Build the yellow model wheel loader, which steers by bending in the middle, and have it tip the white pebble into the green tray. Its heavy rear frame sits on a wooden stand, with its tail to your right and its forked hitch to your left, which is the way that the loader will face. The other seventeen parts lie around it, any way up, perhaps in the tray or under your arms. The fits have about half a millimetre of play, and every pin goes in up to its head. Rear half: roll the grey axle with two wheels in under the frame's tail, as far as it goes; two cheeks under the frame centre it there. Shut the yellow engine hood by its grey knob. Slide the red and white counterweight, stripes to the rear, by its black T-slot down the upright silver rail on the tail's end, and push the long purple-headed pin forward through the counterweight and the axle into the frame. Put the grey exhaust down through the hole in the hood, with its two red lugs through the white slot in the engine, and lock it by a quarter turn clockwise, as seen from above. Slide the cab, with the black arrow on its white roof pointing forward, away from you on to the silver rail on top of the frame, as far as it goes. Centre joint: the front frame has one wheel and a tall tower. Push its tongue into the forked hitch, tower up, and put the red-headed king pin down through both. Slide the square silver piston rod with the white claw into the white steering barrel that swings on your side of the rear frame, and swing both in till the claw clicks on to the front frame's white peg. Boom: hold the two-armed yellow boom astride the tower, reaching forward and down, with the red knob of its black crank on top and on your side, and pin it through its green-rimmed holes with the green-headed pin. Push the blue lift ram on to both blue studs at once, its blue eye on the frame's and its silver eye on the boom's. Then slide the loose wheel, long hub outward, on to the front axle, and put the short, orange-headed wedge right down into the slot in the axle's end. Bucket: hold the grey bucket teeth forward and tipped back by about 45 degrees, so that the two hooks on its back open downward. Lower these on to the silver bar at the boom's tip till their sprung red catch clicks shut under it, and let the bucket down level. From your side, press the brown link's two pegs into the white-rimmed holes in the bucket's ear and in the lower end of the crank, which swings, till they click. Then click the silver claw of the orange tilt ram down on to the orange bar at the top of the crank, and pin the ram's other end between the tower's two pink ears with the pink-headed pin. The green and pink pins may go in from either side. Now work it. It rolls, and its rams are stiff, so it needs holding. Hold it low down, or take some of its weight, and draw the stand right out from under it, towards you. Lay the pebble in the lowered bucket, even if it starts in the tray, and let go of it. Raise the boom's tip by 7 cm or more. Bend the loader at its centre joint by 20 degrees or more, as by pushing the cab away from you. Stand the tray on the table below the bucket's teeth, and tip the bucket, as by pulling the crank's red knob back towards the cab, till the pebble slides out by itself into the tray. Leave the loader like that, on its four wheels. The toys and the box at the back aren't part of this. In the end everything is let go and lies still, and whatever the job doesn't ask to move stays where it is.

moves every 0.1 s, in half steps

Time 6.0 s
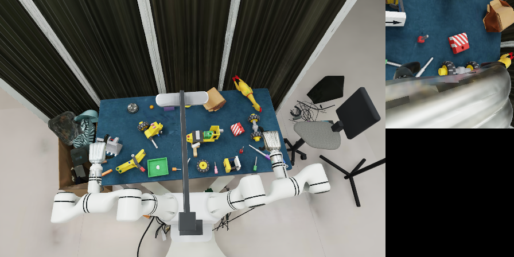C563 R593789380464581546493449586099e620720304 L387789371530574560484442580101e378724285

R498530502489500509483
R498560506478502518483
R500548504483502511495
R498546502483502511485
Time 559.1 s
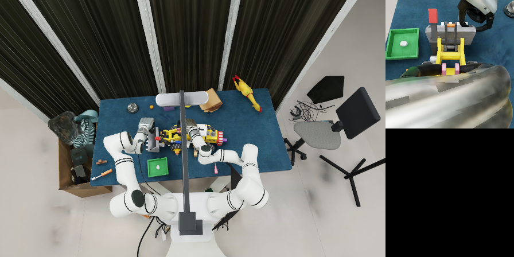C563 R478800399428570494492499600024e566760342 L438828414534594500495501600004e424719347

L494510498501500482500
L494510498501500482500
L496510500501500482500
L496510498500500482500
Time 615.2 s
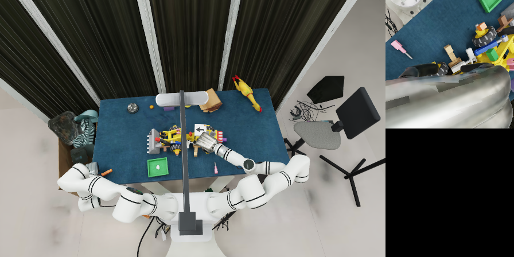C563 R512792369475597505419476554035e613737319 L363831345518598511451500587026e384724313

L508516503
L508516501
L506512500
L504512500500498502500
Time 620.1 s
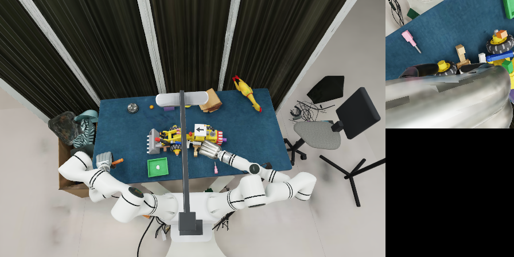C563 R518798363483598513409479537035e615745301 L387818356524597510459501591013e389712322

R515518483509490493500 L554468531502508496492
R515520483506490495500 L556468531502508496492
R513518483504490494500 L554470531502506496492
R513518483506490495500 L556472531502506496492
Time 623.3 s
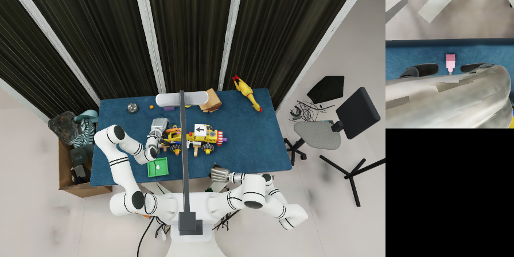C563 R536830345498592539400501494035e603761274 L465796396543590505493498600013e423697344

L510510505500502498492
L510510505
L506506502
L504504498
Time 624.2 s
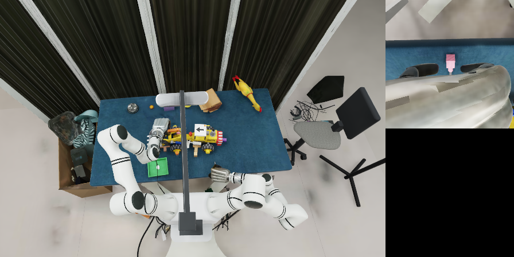C563 R536830345498592539400501494035e603761274 L467798397541591505493498600013e426698345

L502498502499498508492
L504498502499498508492
L502500500499498508492
L504498502499500508492
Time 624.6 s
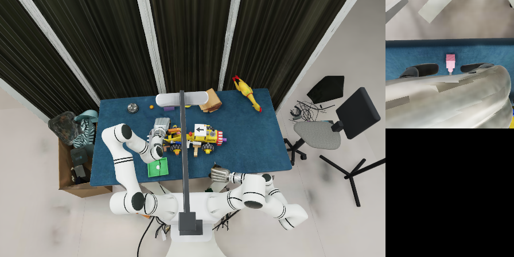C563 R536830345498592539400501494035e603761274 L467797397535594505492498600013e430697345

L502498502499500508492
L504500502499498508492
L502500500497498508492
L504498502499498508492
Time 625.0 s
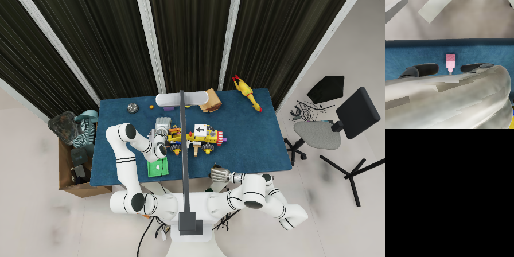C563 R536830345498592539400501494035e603761274 L467797398529596504491499600013e434695345

L504498502499498508492
hold
hold
hold
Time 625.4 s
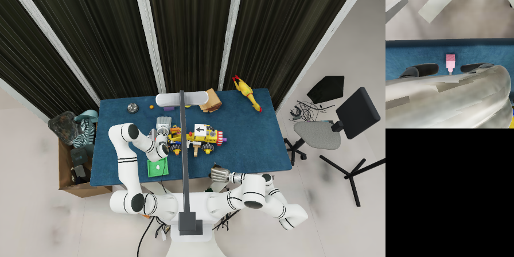C563 R536830345498592539400501494035e603761274 L467797398526596504490498599013e437695345

hold
L498502498500504502492
L496504496500506502492
L496504496
hold
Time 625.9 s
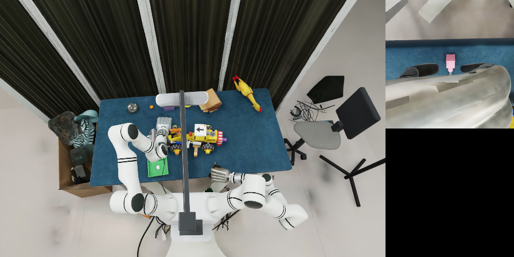C563 R536830345498592539400501494035e603761274 L467798397526597503493498600013e436695345

hold
hold
L498502500
L498504500
L498506500
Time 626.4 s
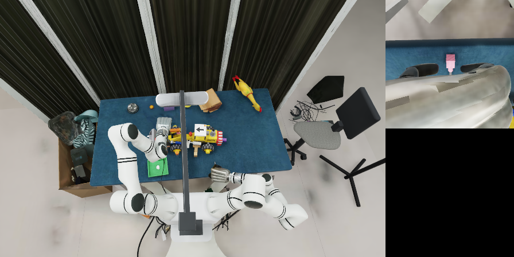C563 R536830345498592539400501494035e603761274 L467798397526597503493499600013e436695346

L500508500
L498506502
L498506502
L498506502
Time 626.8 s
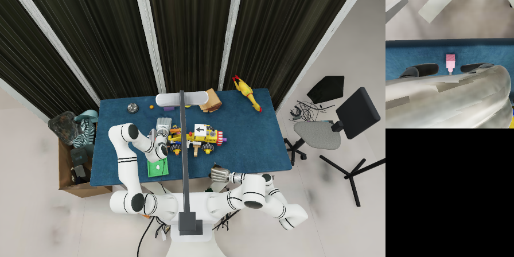C563 R536830345498592539400501494035e603761274 L467799398526597503493499600013e436696346

L500508500
L500508500
L498508500
L498504500
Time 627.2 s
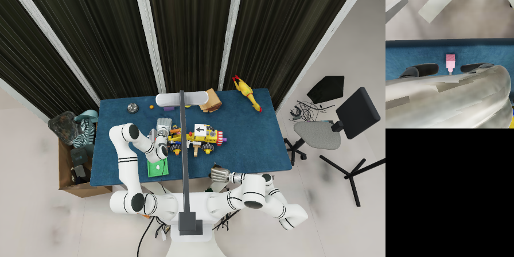C563 R536830345498592539400501494035e603761274 L467800398526597503493499600013e436698346

hold
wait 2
L500504500
L498506500
L498508500
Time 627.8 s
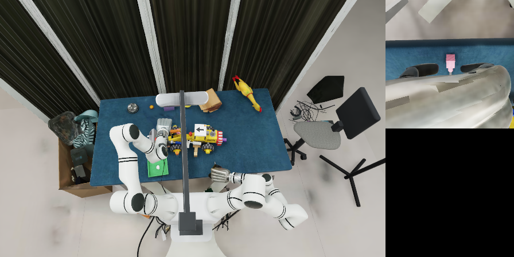C563 R536830345498592539400501494035e603761274 L467801397526597503493498600013e437698347

L500508500
L500508500
L500508500
L498508500
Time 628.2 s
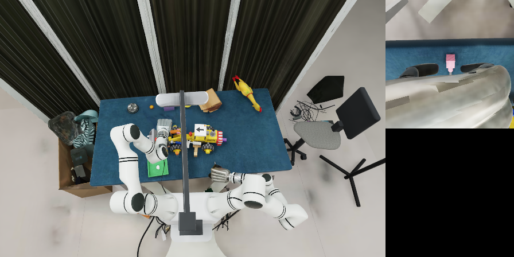C563 R536830345498592539400501494035e603761274 L467803397526597503493498600013e437700347

L500508500
L500508500
L500508500
L498508500
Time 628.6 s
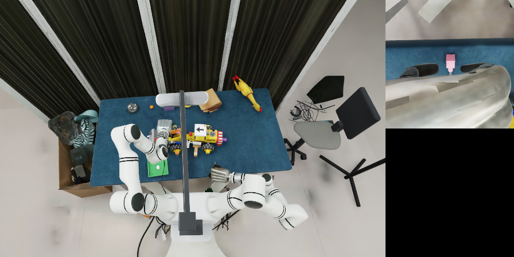C563 R536830345498592539400501494035e603761274 L467804397526597503493498600013e437701347

L498508500
L500508500
L500508502
L500508502
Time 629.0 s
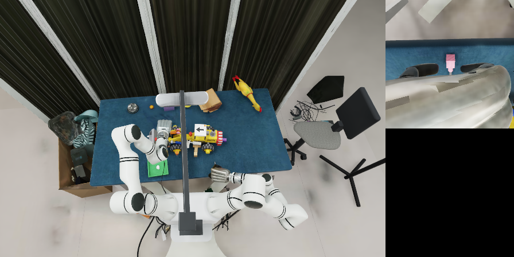C563 R536830345498592539400501494035e603761274 L466806398526597504493498600013e437703348

L500508500
L500508498
L500508498
L500508500
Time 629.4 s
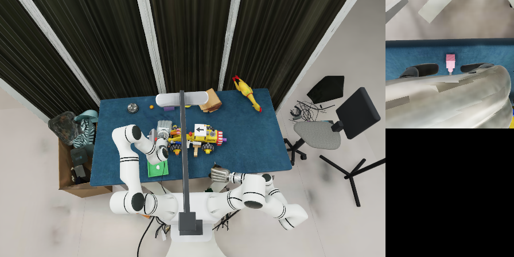C563 R536830345498592539400501494035e603761274 L466807398526597504493498600013e437704348

L500508500
L500500500
L500500500
hold
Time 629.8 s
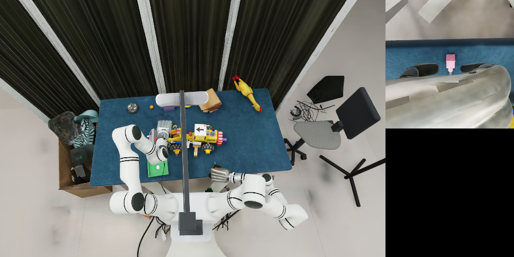C563 R536830345498592539400501494035e603761274 L466807398526597504493498600013e437704348

hold
hold
L498502500
L496504498500500498492
L496504498
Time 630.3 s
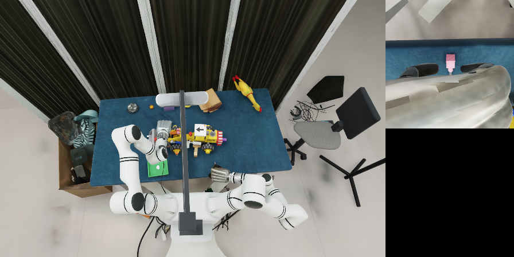C563 R536830345498592539400501494035e603761274 L466807398526596504493498600013e436704348

hold
hold
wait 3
L500504498500500498492
L500504496500500494492
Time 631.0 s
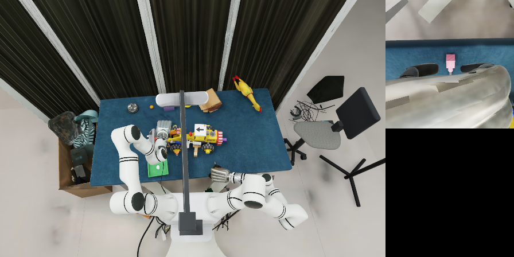C563 R536830345498592539400501494035e603761274 L466807398528596505493497600013e436705348

L500504496
L500504496
L500504496
L500504496
L500504496
L500504496
L500504496
L500504496
L500504496
L500504496
L500506496
L500506496498500496492
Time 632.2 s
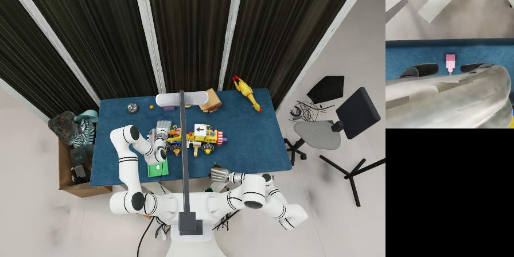C563 R536830345498592539400501494035e603761274 L466808398530595505493497600013e435706348

L500506496
L500506496
L500504496
L500504496
L500504496
L500504496
L500504496
L500504496
L500504496
L500504496
L500506496
L500508496
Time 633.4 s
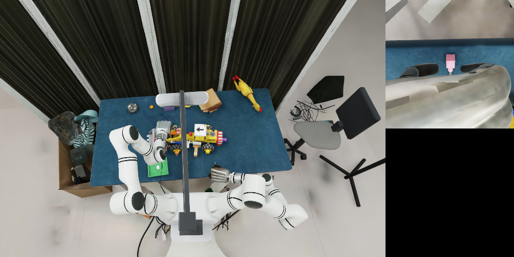C563 R536830345498592539400501494035e603761274 L466808398531595505493497600013e434706348

L500508496
L500506496
L500506496
L500506496
L500506496
L500504496
L500504496
L500504496
L500504496
L500504496
L500504496
L500506496
L500510496
L500508496
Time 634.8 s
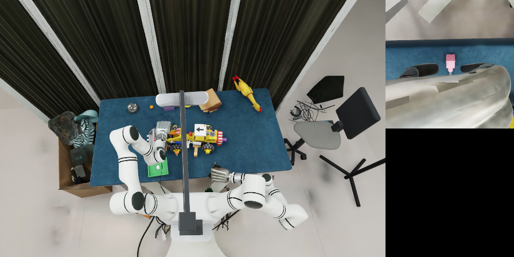C563 R536830345498592539400501494035e603761274 L466809398531595505493497600013e434707348

L502506496
L502506496
L502506494
L502506494
L502506494
L502506494
L502506494
L502506494
L502506494
L502508494
L500508494498500496492
L500508494
L501508492
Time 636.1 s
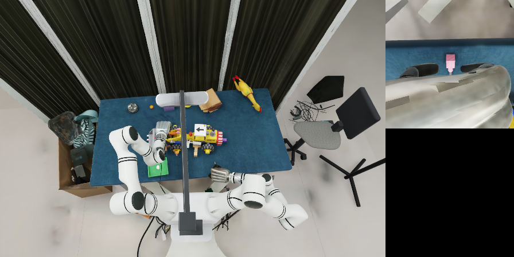C563 R536830345498592539400501494035e603761274 L466809398532594506492496600013e433708348

L503508492
L503508492
L503508492
L503508492
L503506492
L503506492
L503508492
L503508492
L501508492
L501510492
L503510492
L503510492
L503510492
L503510492
L503508492
L503508492
L503508492
L503508492
L503508492
L503508492
L503502492
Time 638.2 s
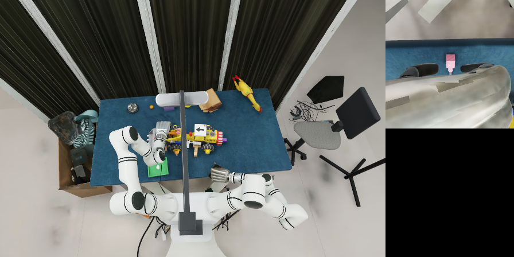C563 R536830345498592539400501494035e603761274 L466809398532594506492496600013e433708348

L505496490496502502492
L505498492
L504498498
hold
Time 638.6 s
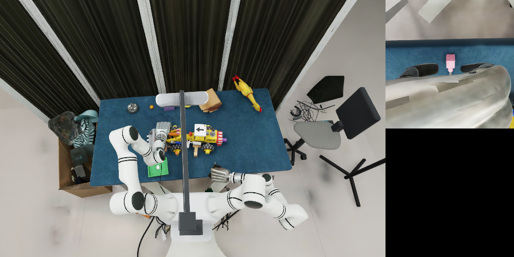C563 R536830345498592539400501494035e603761274 L466810397531595504493498600013e433707348

hold
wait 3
L502496500
L502492500500500502492
L502494500
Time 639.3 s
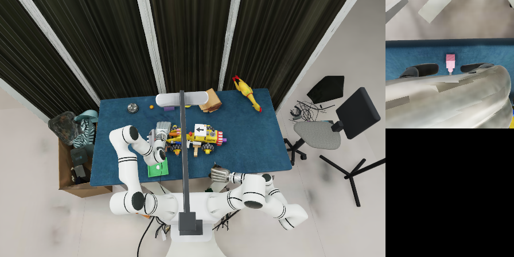C563 R536830345498592539400501494035e603761274 L466809397531595504493499600013e434706348

L502496502
L500496502
L500496502
L500496502
L500498504
L500498504
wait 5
L500496502
L500492502502500502492
L500494500
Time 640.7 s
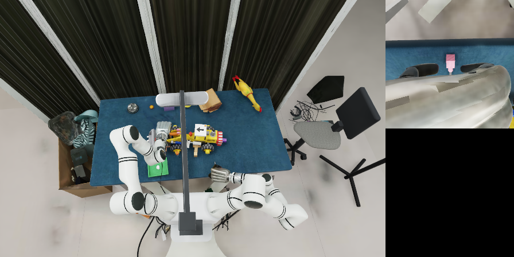C563 R536830345498592539400501494035e603761274 L466808397530595504493498600013e434706348

L500496502
L500496502
hold
hold
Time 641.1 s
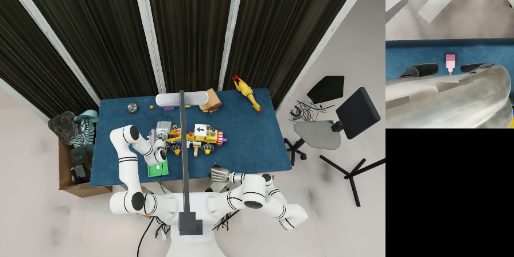C563 R536830345498592539400501494035e603761274 L466808397530595504493498600013e434706348

hold
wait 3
L498506500500500498492
L496512500500500494492
L496512500
